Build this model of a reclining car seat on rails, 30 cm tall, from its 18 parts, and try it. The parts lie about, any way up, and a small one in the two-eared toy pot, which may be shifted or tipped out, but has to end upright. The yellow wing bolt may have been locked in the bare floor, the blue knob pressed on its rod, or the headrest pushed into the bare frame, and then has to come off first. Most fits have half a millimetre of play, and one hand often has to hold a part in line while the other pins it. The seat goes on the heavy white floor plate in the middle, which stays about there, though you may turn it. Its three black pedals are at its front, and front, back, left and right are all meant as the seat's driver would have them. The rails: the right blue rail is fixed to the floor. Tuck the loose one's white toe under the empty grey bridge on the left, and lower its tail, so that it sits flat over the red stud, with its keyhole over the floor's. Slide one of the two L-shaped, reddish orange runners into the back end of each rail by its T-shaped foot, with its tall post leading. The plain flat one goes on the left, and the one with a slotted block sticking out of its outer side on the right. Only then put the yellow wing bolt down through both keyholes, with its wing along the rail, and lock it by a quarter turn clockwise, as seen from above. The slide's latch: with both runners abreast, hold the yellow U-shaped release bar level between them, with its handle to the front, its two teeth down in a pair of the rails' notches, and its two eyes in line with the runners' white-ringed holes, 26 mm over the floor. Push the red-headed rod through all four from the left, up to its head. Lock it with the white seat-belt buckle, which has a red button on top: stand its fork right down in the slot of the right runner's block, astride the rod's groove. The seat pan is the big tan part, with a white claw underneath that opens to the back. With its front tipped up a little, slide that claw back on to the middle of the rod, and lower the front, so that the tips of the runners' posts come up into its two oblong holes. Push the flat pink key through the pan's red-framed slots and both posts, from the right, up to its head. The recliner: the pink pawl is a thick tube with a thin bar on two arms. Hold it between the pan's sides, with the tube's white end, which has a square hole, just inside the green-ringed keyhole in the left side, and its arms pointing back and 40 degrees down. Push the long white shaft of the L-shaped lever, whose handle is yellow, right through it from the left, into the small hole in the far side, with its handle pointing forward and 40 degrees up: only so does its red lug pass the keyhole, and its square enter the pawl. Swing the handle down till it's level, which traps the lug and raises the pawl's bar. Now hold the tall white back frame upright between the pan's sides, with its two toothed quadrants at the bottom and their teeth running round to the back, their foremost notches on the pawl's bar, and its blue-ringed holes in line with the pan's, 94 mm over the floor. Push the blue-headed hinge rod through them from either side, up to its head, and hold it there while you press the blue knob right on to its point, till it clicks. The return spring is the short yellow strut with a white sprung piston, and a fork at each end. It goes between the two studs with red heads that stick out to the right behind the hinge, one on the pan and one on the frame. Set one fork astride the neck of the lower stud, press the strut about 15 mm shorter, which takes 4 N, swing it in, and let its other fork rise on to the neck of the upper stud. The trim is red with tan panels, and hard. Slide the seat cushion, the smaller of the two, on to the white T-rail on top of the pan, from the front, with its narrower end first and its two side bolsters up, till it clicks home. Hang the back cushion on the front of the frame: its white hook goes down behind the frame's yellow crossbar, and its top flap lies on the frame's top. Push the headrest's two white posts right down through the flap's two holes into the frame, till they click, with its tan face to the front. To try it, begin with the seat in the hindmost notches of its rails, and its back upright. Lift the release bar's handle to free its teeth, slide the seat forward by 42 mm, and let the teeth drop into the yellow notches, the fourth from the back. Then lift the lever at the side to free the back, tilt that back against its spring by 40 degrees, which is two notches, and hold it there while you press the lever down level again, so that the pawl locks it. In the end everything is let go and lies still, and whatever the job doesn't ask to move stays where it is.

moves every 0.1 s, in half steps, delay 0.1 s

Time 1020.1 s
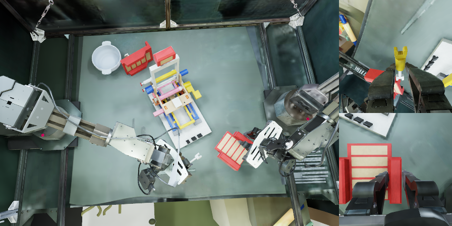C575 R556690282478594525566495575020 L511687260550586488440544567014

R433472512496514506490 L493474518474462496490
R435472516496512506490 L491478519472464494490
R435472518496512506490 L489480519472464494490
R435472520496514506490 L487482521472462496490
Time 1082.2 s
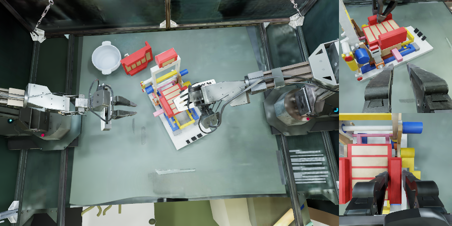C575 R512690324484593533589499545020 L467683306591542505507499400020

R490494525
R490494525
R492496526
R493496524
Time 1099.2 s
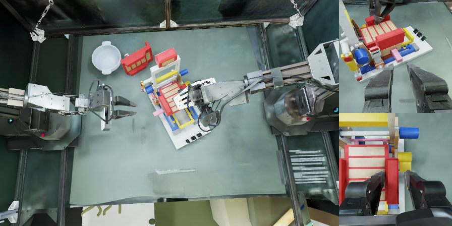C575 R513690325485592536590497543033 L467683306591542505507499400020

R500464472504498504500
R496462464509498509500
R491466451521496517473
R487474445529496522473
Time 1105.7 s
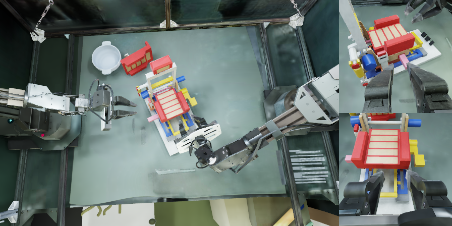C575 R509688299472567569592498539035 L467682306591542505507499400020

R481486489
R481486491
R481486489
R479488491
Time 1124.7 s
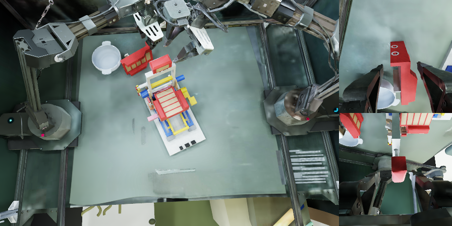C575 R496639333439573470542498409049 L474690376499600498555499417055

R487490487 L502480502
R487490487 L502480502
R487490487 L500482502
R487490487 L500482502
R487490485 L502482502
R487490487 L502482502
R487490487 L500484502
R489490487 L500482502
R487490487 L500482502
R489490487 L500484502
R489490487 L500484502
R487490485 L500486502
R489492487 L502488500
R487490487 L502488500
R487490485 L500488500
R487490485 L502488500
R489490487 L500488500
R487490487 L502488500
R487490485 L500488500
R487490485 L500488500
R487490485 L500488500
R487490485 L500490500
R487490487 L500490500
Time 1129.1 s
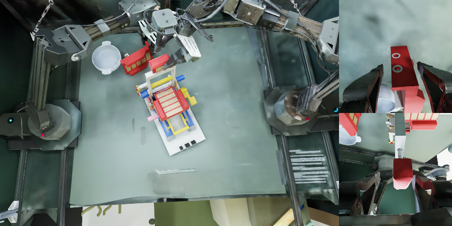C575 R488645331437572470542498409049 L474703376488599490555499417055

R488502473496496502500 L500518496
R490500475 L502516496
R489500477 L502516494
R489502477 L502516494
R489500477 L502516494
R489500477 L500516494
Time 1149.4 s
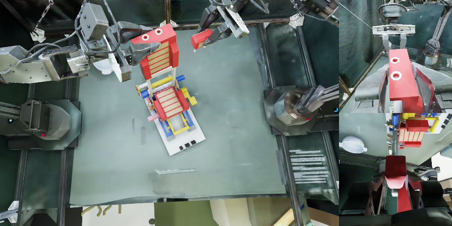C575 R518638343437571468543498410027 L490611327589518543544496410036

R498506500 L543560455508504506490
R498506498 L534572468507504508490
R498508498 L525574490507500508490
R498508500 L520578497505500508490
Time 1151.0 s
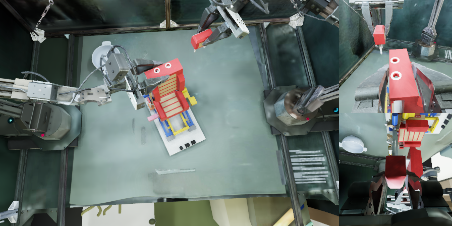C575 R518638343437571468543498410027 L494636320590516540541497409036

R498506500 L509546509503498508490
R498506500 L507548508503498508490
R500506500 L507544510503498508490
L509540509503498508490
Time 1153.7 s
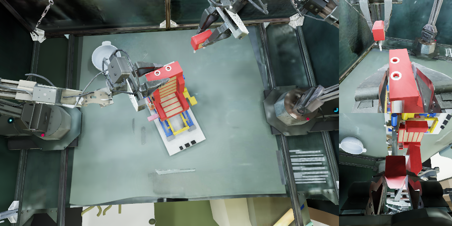C575 R518639343438571467544497410027 L494640320590516540541497409036

L509540519507498512490
L509540521505498512490
L509540519505498510490
L507542516505498510490
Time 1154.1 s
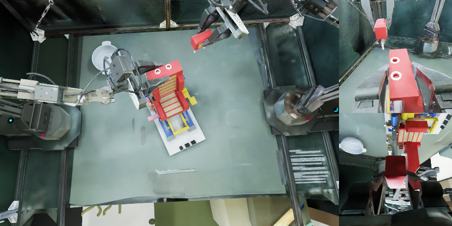C575 R518639343438571467544497410027 L494641322590517540541500409036

L505542516503498510490
L503538514503498508490
L503538516501498508490
L505536512501498508490
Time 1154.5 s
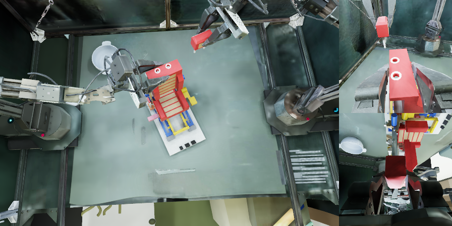C575 R518639343438571467544497410027 L494643323590518540541500409036

L505532510501498508490
L505530508501498508490
L507530508501498508490
L505532508503498508490
L507530508503498508490
L507530508503498508490
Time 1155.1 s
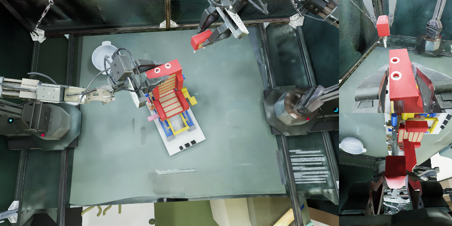C575 R518639343438571467544497410027 L494643324590518540541501409036

L507530508501498508490
L507530508501498508490
L507530508501498508490
L507530508501498508490
L507530508501498508490
L507530508501498508490
L507530508503498508490
L507530508503498508490
L507530508503498508490
L507530508501498508490
L507530508501498508490
L505532512503498508490
L505532514503498508490
L505534518503498508490
L503536518501498508490
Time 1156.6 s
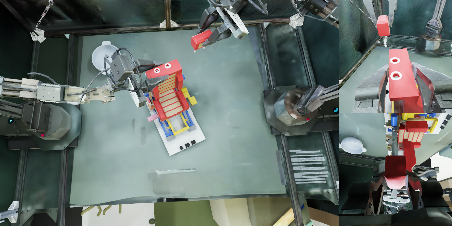C575 R518639343438571467544497410027 L493644324590518540541501409036

L503540520503496510490
L501538520503496510490
L503538520503498508490
L501536520501498508490
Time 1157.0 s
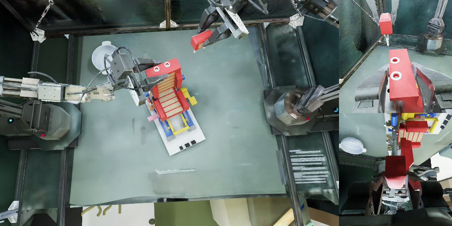C575 R518639343438571467544497410027 L493645326590518541541501409036

L503536518501498508490
L503534516501498508490
L503534516503498508490
L501534518503498508490
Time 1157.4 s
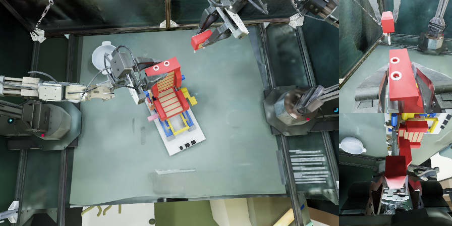C575 R518639343438571467544497410027 L493646327590518540541502409036

L501530518501496508490
L501532516501498508490
L503532514501498508490
L503528514501498508490
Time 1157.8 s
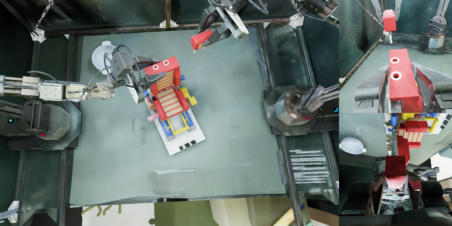C575 R518639343438571467544497410027 L492647328590519541541502409036

L503526512502496506490
L503528510502498506490
L503526510502498506490
L503526510501498508490
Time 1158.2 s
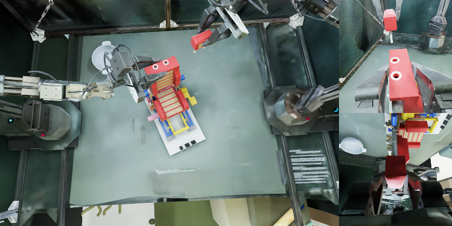C575 R518639343438571467544497410027 L492647328590518541541502409036

L503526510501498508490
L503526510502498506490
L503524510502496506490
L505524510502498506490
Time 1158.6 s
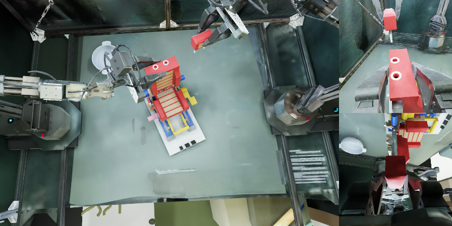C575 R518639343438571467544497410027 L492647328589519541541501409036

L505524510502498506490
L505522508504498506490
L505524508502498506490
L503524510502496506490
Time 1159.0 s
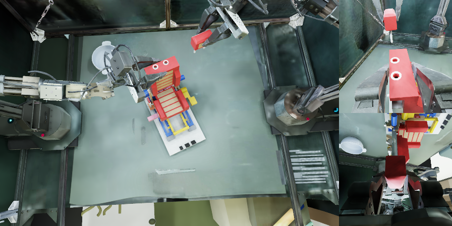C575 R518639343438571467544497410027 L492647328590519540541502409036

L505524508502498506490
L505526508501498508490
L505524510503498508490
L505522508504498506490
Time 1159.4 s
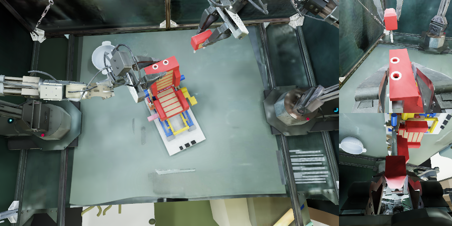C575 R518639343438571467544497410027 L492647328589519541541501409036

L505522508504498506490
L505522508502498506490
L505526510502498506490
L505528510502498506490
L503530512502498506490
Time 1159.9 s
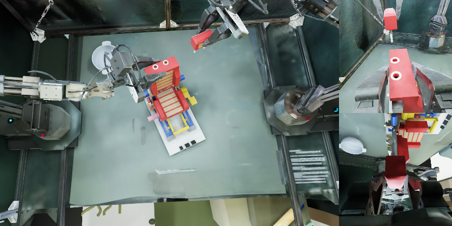C575 R518639343438571467544497410027 L492647328590519540541501409036

L501536514502496506490
L501538514500498506490
L503540514501498508490
L503540514501498508490
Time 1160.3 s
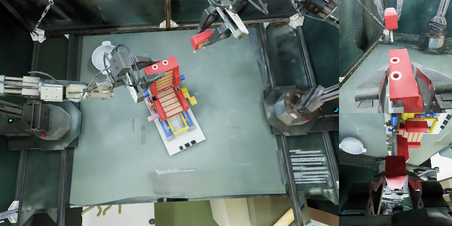C575 R518639343438571467544497410027 L492648329590518540541500409036

L503542512501498508490
L503542512503498508490
L503542512503496510490
L503538514501496508490
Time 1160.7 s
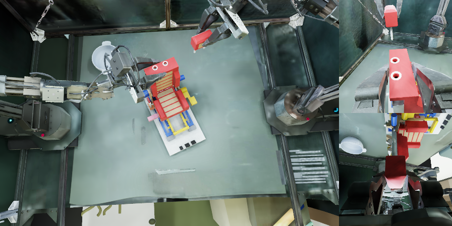C575 R518639343438571467544497410027 L491649329590518540541500409036

L503540512503498508490
L503540510503498508490
L503540512503496508490
L503540512501496508490
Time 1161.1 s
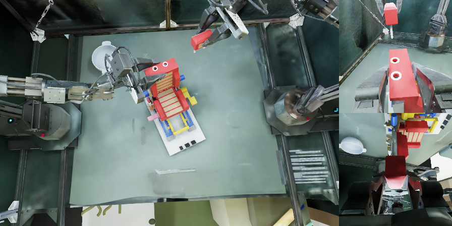C575 R518639343438571467544497410027 L491651329590518540541500409036

L503540510503498510490
L503540512503498510490
L503540512503498508490
L503538512501498508490
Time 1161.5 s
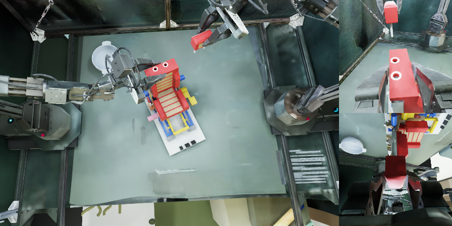C575 R518639343438571467544497410027 L492651329590518540541500409036

L501538512501496510490
L501538512501496510490
L503538510501498510490
L503538512503498510490
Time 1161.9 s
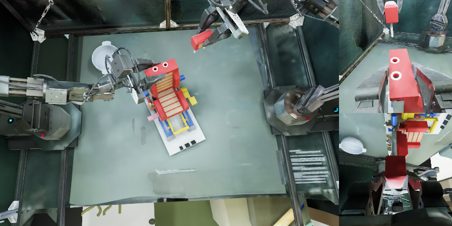C575 R518639343438571467544497410027 L491651329590517540541500409036

L503538510501498510490
L503538512501496510490
L503540512501496510490
L503538512501498510490
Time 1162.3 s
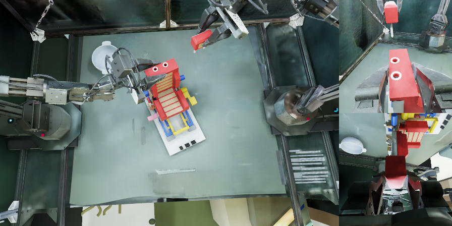C575 R518639343438571467544497410027 L491651329590517541541500409036

L503538512501498510490
L503538510501498510490
L501538512501496510490
L501538512501496510490
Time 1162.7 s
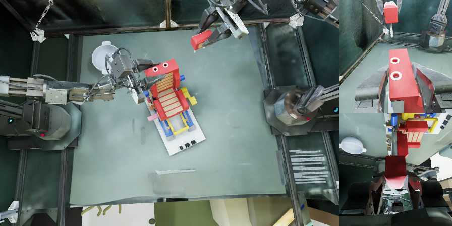C575 R518639343438571467544497410027 L492651329590517540541500409036

L503538512501498510490
L503540510501498510490
L503536510501498510490
L501538512501498510490
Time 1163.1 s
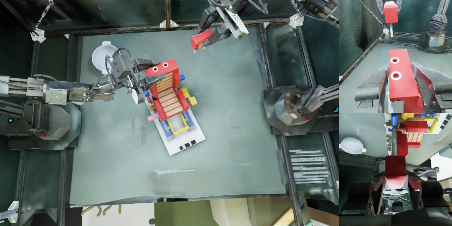C575 R518639343438571467544497410027 L492651329590517540541500409036

L503540512501496510490
L501538512501496510490
L503538512501498510490
L503538510501498510490
L503538512501498510490
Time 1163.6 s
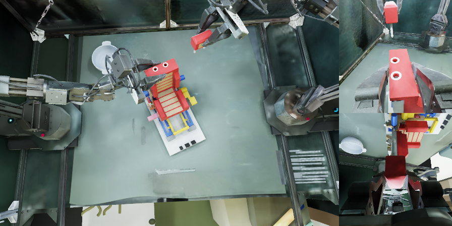C575 R518639343438571467544497410027 L492651329590517540541500409036

L501538512501496510490
L503540512501496510490
L501536512501498510490
L503538510501498510490
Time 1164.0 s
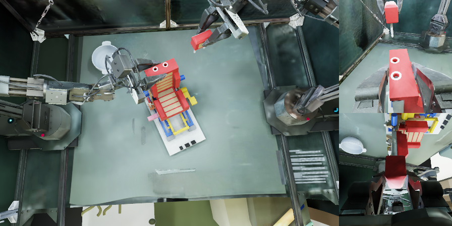C575 R518639343438571467544497410027 L492651329590517540541500409036

L503534512501498510490
L503532510501498510490
L501530512501498512490
L501528510501498512490
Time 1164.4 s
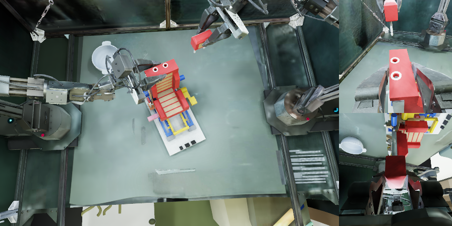C575 R518639343438571467544497410027 L491653329590519540541500409036

L503526512501498510490
L505524512501496508490
L505522512502496506490
L505524510501498508490
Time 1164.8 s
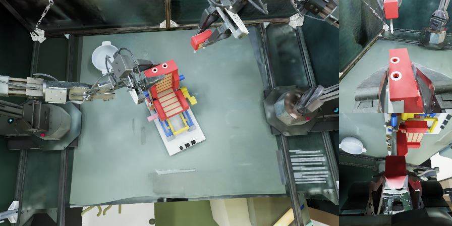C575 R518639343438571467544497410027 L491653329589521540541500409036

L505524512503498508490
L505524510503498508490
L505522510504498506490
L505522510504498506490
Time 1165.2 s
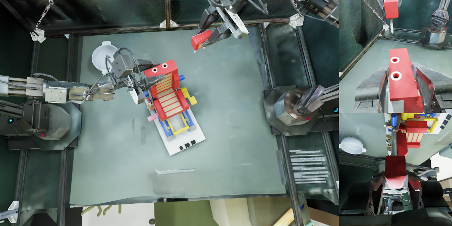C575 R518639343438571467544497410027 L491653329589521540541500409036

L505522512504498506490
L505522512504498506490
L505524510504498506490
L505524510502498506490
L505522512502498506490
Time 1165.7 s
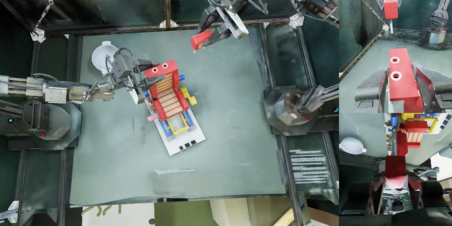C575 R518639343438571467544497410027 L491653329589521540541500409036

L505524512501498508490
L505524512501498508490
L505522512502496506490
L505522510504498506490
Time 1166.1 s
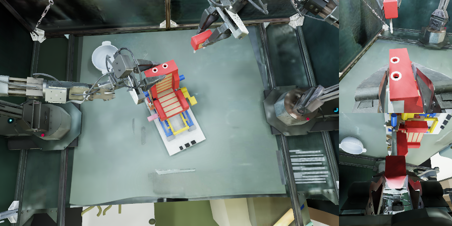C575 R518639343438571467544497410027 L491653329589521540541500409036

L505522512504498506490
L505524510504498506490
L505522510504498506490
L505524512502496506490
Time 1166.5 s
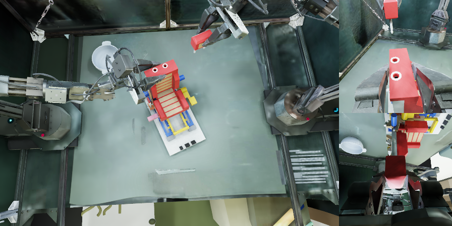C575 R518639343438571467544497410027 L491653329589521540541500409036

L505524512504496506490
L505524512504498506490
L505528510504498506490
L505528510504498506490
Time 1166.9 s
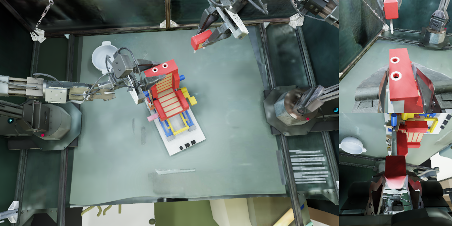C575 R518639343438571467544497410027 L491653329589521540541500409036

L503530512504498506490
L503530512504496506490
L503530512504496506490
L503532512502496506490
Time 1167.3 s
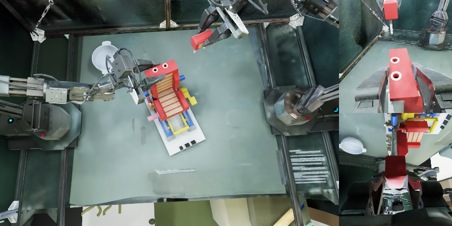C575 R518639343438571467544497410027 L491653329589520540541500409036

L503530512502498506490
L503530512503498508490
L503530512501496508490
L503530512501496508490
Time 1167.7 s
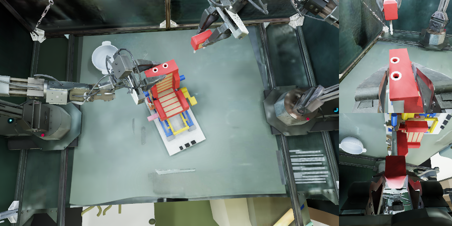C575 R518639343438571467544497410027 L491653329589519540541500409036

L503530510501498508490
L503530510503498508490
L505530510503498508490
L503528510503498508490
L503528510503498508490
L503530510501498508490
L505528512501498508490
L503530510501498508490
L503528512501496508490
L503530512501498508517
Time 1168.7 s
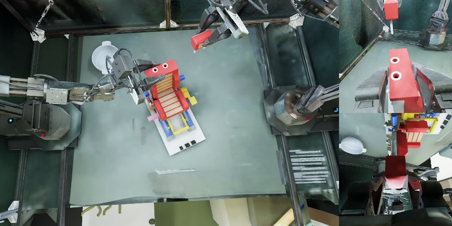C575 R518639343438571467544497410027 L491653329589520540541500409036

L505530510503498508517
L503530512501498508514
L505528510501498508500
L505530510501498508500
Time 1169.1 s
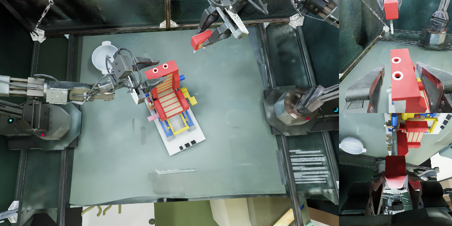C575 R518639343438571467544497410027 L491653329589520540541500409051

L505528510502498506500
L505528508502498506500
L503528510501496508500
L503530510501496508500
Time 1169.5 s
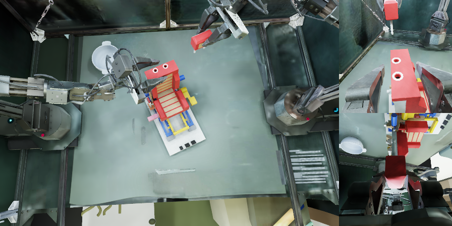C575 R518639343438571467544497410027 L491653329589519541541500409051

L505530508501498508500
L505528508501498508500
L505528508501498508500
L506528506502500506500
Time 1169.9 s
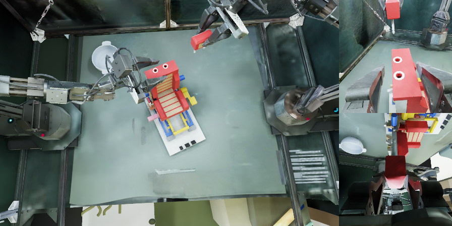C575 R518639343438571467544497410027 L491653330589520541542500409051

L506526506504500506500
L505530508503498508500
L503530508501498508500
L506532506501498508500
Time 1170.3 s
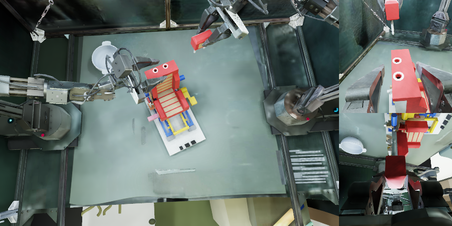C575 R518639343438571467544497410027 L491653329589519541541500409051

L503532508501498508500
L503530508501498508500
L503530508501498508500
L504526506501498508500
L502520506501498508500
L500512504501500508500
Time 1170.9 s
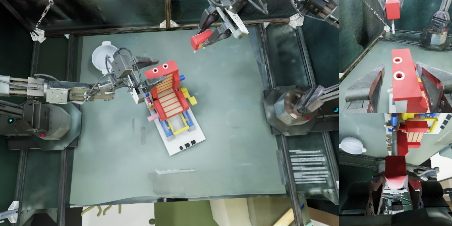C575 R518639343438571467544497410027 L491653330589520541542501409051

L498500502502500506500
L496494502
L496494500
R490496495 L486494493
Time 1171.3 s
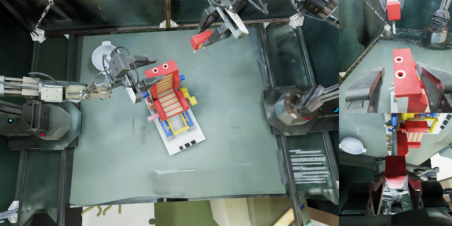C575 R518639343438571467544497410027 L489651330589521541542502409051

R481492491 L477496485
R465486484 L469504480
R455478477500502500490 L463514480500500506500
R451476477 L461518482500498508500
